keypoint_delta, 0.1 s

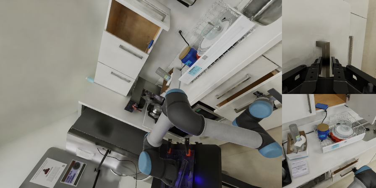R 115 822 656, 31 71 63, -32 70 -64, 20. Camera 551, -31 16 94, 45 89 0

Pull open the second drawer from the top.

R492498479499503497502497503
